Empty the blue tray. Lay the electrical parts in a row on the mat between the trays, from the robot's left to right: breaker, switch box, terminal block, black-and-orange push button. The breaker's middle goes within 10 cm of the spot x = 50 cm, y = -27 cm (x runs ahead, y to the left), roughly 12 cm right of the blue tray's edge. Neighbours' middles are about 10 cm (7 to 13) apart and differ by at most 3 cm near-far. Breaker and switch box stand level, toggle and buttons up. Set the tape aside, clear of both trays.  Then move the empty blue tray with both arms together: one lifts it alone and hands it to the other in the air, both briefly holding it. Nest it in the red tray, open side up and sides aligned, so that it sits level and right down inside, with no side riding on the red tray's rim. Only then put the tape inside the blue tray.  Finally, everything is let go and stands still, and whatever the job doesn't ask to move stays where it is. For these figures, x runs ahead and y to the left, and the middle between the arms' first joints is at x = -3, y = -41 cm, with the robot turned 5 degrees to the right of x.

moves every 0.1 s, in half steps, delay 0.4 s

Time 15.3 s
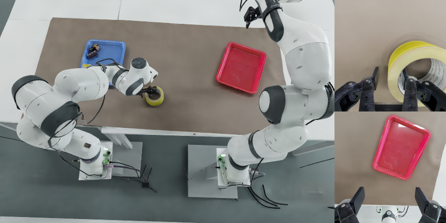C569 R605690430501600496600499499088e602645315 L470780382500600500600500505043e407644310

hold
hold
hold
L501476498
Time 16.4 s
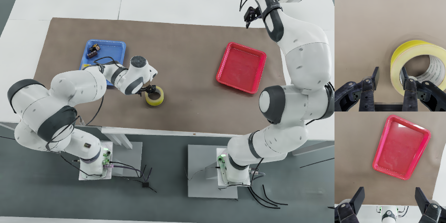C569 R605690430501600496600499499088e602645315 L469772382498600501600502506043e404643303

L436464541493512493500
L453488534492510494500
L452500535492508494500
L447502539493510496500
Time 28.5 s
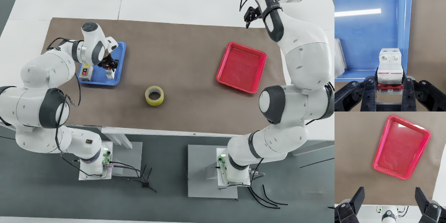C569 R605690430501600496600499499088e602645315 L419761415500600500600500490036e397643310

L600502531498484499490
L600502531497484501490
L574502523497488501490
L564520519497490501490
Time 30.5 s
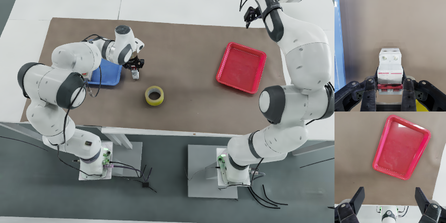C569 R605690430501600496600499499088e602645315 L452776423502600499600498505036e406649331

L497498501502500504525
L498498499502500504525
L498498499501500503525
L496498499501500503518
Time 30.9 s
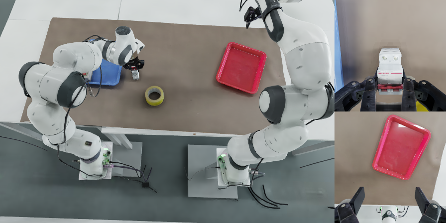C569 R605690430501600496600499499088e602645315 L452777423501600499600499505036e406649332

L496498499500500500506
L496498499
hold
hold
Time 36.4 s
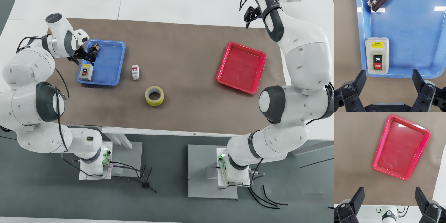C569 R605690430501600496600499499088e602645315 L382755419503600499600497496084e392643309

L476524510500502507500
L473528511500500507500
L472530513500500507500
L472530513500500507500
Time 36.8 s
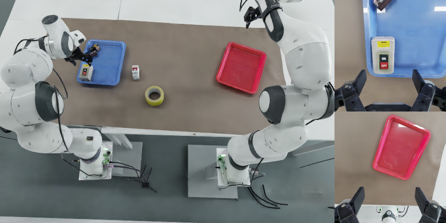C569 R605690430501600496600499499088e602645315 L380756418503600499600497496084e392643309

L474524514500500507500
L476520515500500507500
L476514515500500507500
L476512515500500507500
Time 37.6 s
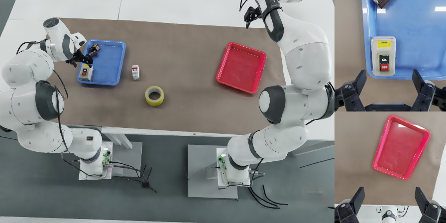C569 R605690430501600496600499499088e602645315 L379759418502600500600498496084e392643310

L493504510
L496498509
L498496506
L501496503
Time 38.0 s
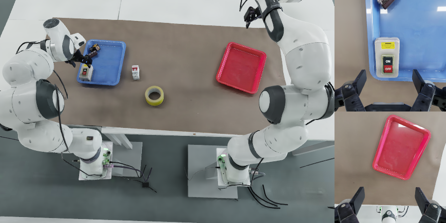C569 R605690430501600496600499499088e602645315 L377761419500600500600500495084e392643311

L501496498
L502498497
L502498497
L502498497
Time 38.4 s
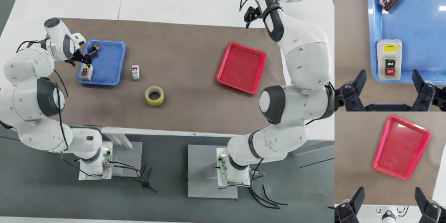C569 R605690430501600496600499499088e602645315 L376761420499600500600501495084e392643313

L502498497
L502498497
L502498497
L502498497
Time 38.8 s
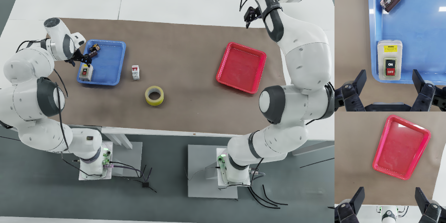C569 R605690430501600496600499499088e602645315 L376761420499600500600501496084e392643313

hold
hold
hold
L501522498
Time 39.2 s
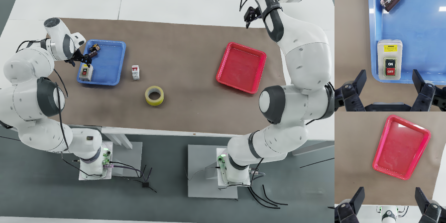C569 R605690430501600496600499499088e602645315 L376761420499600500600501496084e392643313

L499546497500496500500
L499570497
L498590499
L499588502
L501580503
L501554503
L502532504
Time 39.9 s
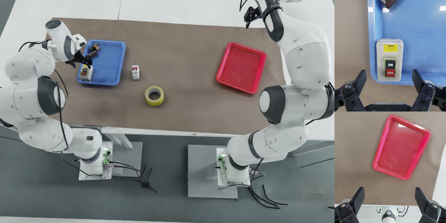C569 R605690430501600496600499499088e602645315 L376766419499600499600501497084e392644316

L503516502
L503508502505498496500
L503506502505498496500
L503506502505498496500
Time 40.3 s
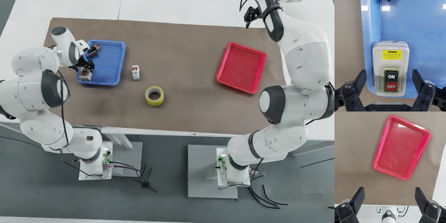C569 R605690430501600496600499499088e602645315 L375775419498600498600502497084e392645321

L504508501503498495460
L502506497502500497460
L501504498501502498460
L498502499501502498460
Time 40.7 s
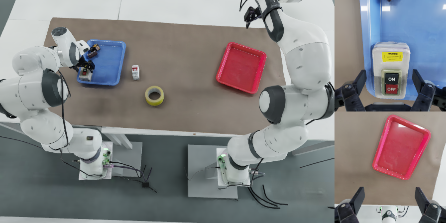C569 R605690430501600496600499499088e602645315 L376775420498600499600502497084e392645322

L498500499500502500460
L498500499500502500460
L498500499500502500460
hold
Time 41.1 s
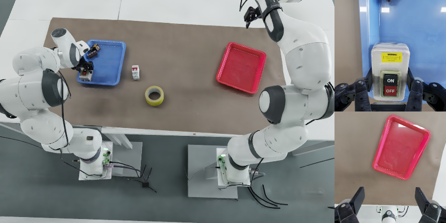C569 R605690430501600496600499499088e602645315 L376776420499600500600501499060e392645322

hold
hold
hold
L498484499
L498466499
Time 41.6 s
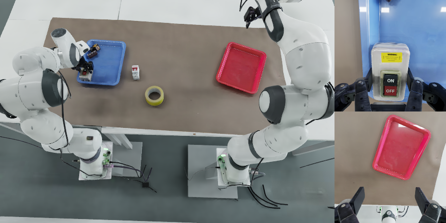C569 R605690430501600496600499499088e602645315 L376776420500600500600500498060e392645322

L501434498
L501404498
L501380498
L498370499
L497386498
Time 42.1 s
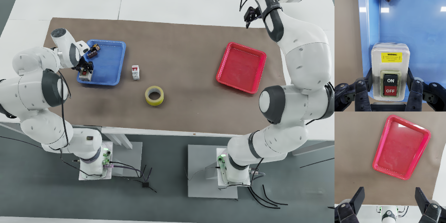C569 R605690430501600496600499499088e602645315 L376776419500600500600500498060e392645320

L495406497
L493438496
L491460496
L491474496497500505490
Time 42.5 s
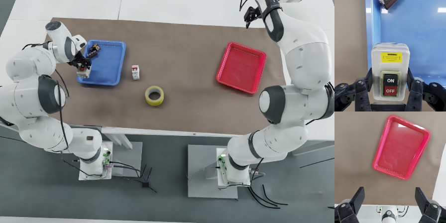C569 R605690430501600496600499499088e602645315 L377760420502600501600498497060e392643313

L489478498497500505490
L489478498497500505490
L489478498497500505490
L491480499
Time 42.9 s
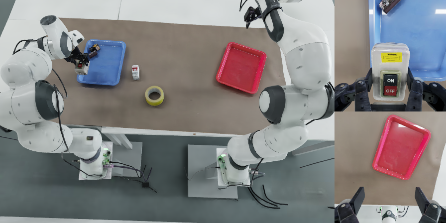C569 R605690430501600496600499499088e602645315 L377756420502600501600498497060e392643310

L496484499
L498490499
L501496498
hold
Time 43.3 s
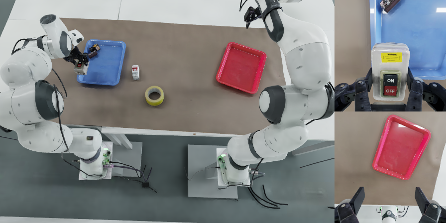C569 R605690430501600496600499499088e602645315 L376754420501600500600499496060e392643309

L504502498
L504502498
L504502498
L503502499
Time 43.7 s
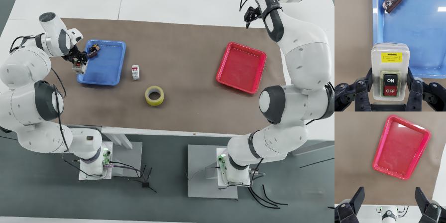C569 R605690430501600496600499499088e602645315 L375753420500600500600500497060e392643309

hold
hold
hold
hold
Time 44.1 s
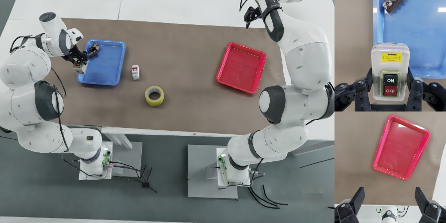C569 R605690430501600496600499499088e602645315 L376753420500600500600500497060e392643309

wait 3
L523502501
L547502502
L574500504500498500490
L593500505
L599498504
L600498505501498498490
L599498504
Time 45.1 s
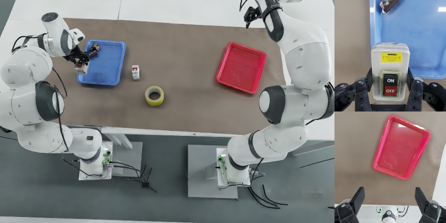C569 R605690430501600496600499499088e602645315 L380754420499600499600500498060e393643309

L599498504
L577498504
L579498505502496497490
L584498508502496497490
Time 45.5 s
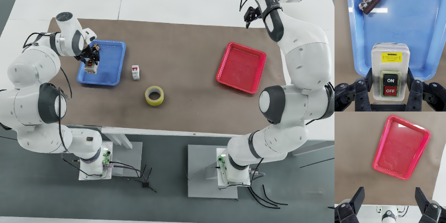C569 R605690430501600496600499499088e602645315 L395754420498600499600502498060e394643309

L596498511501496496490
L582498511
L585498516502498494490
L590500520502496494490
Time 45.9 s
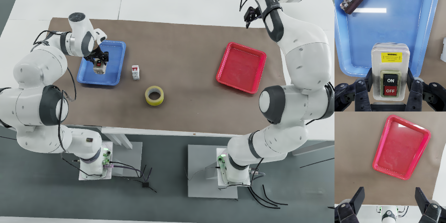C569 R605690430501600496600499499088e602645315 L408754420497600499600503500060e396643309

L601502522500496493490
L588504523499498494490
L593508526497498493490
L598510527497496493490
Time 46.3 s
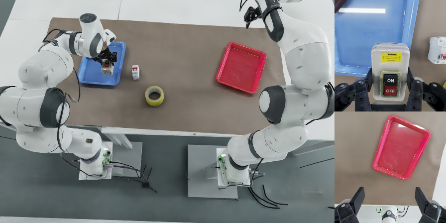C569 R605690430501600496600499499088e602645315 L419753419497600500600503500060e398643309

L606512528497496493490
L591510525497498493490
L594510525497498493490
L597510524496498495490
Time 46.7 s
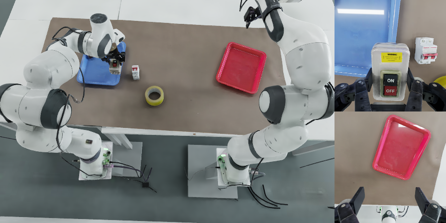C569 R605690430501600496600499499088e602645315 L430752419497600501600503501060e399643311

L606510525496496495490
L590510524496498495490
L593510524495498497490
L593510524495498497490
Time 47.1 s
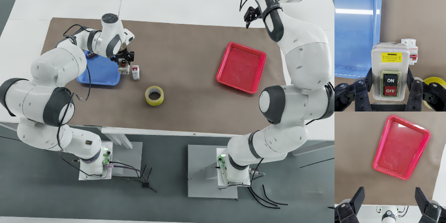C569 R605690430501600496600499499088e602645315 L442753420498600502600502502060e401644315

L603510523495498497490
L586510522
L586524522
L585538524496498499490
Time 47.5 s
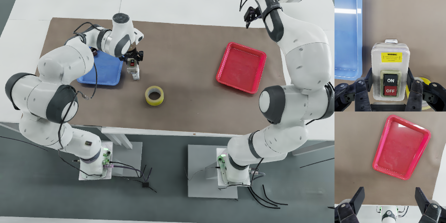C569 R605690430501600496600499499088e602645315 L456752421499600502600501504060e404645319

L593550524
L574544523
L557564523
L538576526
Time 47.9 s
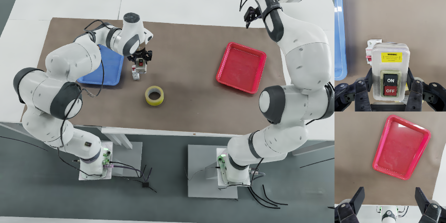C569 R605690430501600496600499499088e602645315 L466753421500600502600500504060e407647324

L527584525
L522578522
L519570518
L515560513
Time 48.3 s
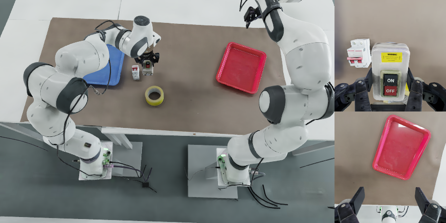C569 R605690430501600496600499499088e602645315 L474761422499600500600501505060e410650331

L514550512
L512544511
L511538509
L509536508
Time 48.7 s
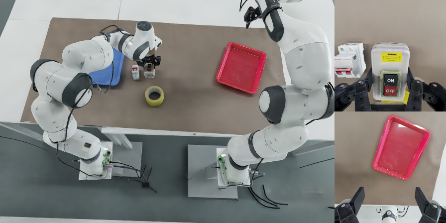C569 R605690430501600496600499499088e602645315 L475769423499600500600501505060e412652335

L509536508
L509538508
L509538508
L508534510
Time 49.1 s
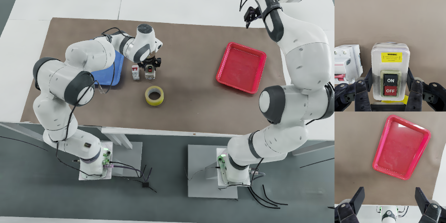C569 R605690430501600496600499499088e602645315 L475773423499600500600501504060e413653337

L508528510
L508522510
L508520510
L508518510500498500525
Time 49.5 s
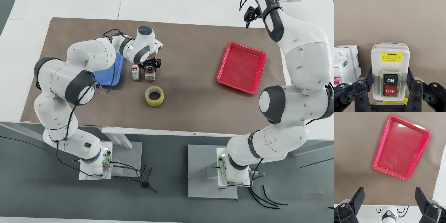C569 R605690430501600496600499499088e602645315 L475776423500600500600500504060e413653338

L508518510500498500525
L506514509500498500525
L506506509500500500517
L504502505500500500506
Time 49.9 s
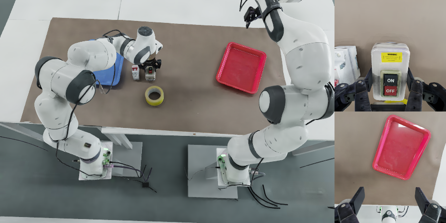C569 R605690430501600496600499499088e602645315 L476777423500600500600500505060e413654339

L502502504
hold
hold
hold
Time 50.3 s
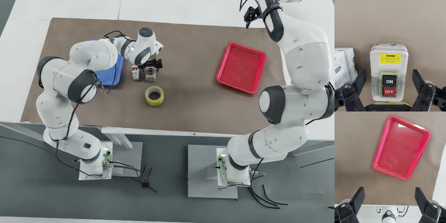C569 R605690430501600496600499499088e602645315 L476778424500600500600500505084e414655340

hold
hold
hold
hold
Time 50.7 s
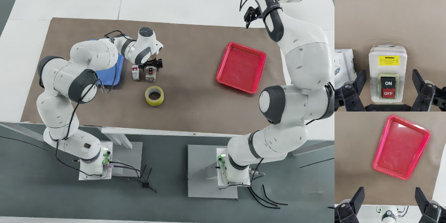C569 R605690430501600496600499499088e602645315 L477778425500600500600500505084e414654339

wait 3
L498476499
L498454499
L492416502
L484384499
L457388507498508499478
L433408513498514499478
L417434519497520498479
L411464522496522495495
L412482523494524494500
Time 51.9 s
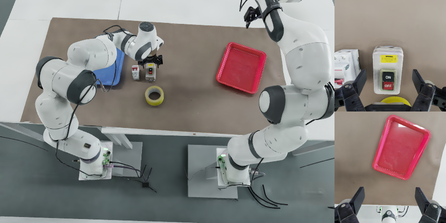C569 R605690430501600496600499499088e602645315 L476767427498600501600502505083e413653337

L412492523494524494500
L438494509494520494500
L441494509494520494500
L437494511494522494500
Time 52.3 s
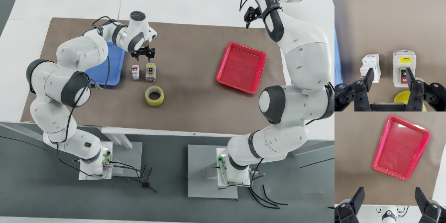C569 R605690430501600496600499499088e602645315 L463760433497600502600503496062e409651334

L428494517494522494500
L442492511494518494500
L439492515496518492500
L439492519497520493500
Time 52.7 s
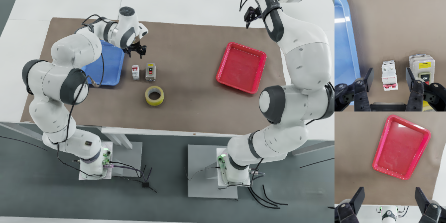C569 R605690430501600496600499499088e602645315 L452760438497600502599503487062e407651335

L430492525497524493500
L448494520497518493500
L446494524496518492500
L443498527496520492500
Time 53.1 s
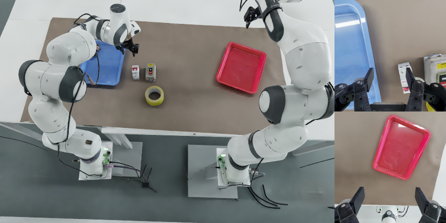C569 R605690430501600496600499499088e602645315 L441760442497600501598504479062e404651336

L434498533496524492500
L449500526496518492500
L448502528496518492500
L444502530496520492500
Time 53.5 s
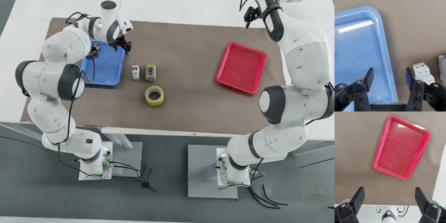C569 R605690430501600496600499499088e602645315 L429759447496600502595504470062e402651337

L435500536496524492500
L449500529496518492500
L447500532497518491500
L444500533497520491500
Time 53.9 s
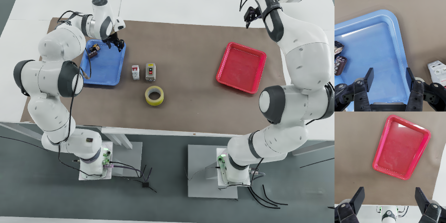C569 R605690430501600496600499499088e602645315 L420759451496600501593504464062e400652339

L434498538497524491500
L451498530497520491500
L447498532497520491500
L445500535497520491500
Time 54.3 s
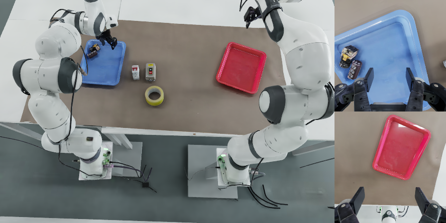C569 R605690430501600496600499499088e602645315 L408759457496600501589504455062e397654343

L437500540497522491500
L452500533498518492500
L456504530498518492500
L465508527498518492500
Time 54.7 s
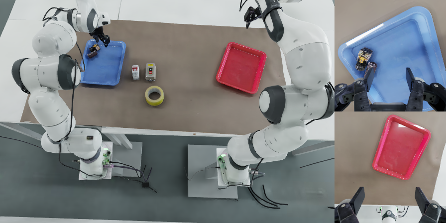C569 R605690430501600496600499499088e602645315 L399759461496600501586504448062e395656346

L466508525498518492500
L470508523498516492500
L474506521498514492500
L486502514498510492500
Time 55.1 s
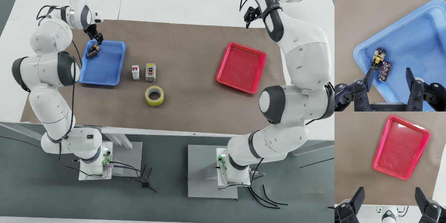C569 R605690430501600496600499499088e602645315 L389760465496600500582504442062e393659350

L493506510498508492500
L501510506499506490500
L502514504499506490500
L502516504499506490500
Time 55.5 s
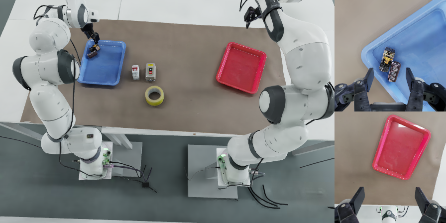C569 R605690430501600496600499499088e602645315 L384762468496600500579503438062e391661353

L501516506501506491500
L503514507501506491500
L503510509503504492500
L503504509503504492500
